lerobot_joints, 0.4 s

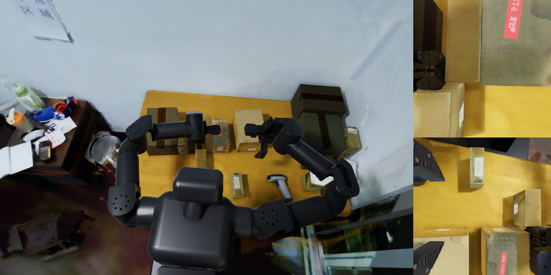R joints -88 -74 84 -123 -17 43 81, 411 -255 192, -3 20 -98, 99 13 0, 108. L joints -86 17 -95 -91 38 81 -42, 461 32 51, 4 1 -100, -99 -14 -4, 0. Camera -137 -35 1259, 48 2 -88, 9 -100 2
{"right_j1.pos": -88.1, "right_j2.pos": -73.7, "right_j3.pos": 83.8, "right_j4.pos": -122.9, "right_j5.pos": -17.3, "right_j6.pos": 43.0, "right_j7.pos": 81.3, "right_grip.pos": 100, "left_j1.pos": -86.3, "left_j2.pos": 17.5, "left_j3.pos": -94.6, "left_j4.pos": -90.6, "left_j5.pos": 38.4, "left_j6.pos": 80.5, "left_j7.pos": -41.6, "left_grip.pos": 0}

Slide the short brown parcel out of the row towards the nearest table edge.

{"right_j1.pos": -88.1, "right_j2.pos": -73.7, "right_j3.pos": 83.8, "right_j4.pos": -122.9, "right_j5.pos": -17.3, "right_j6.pos": 43.0, "right_j7.pos": 81.3, "right_grip.pos": 100, "left_j1.pos": -84.3, "left_j2.pos": 18.7, "left_j3.pos": -91.4, "left_j4.pos": -96.7, "left_j5.pos": 46.2, "left_j6.pos": 85.8, "left_j7.pos": -37.9, "left_grip.pos": 0}
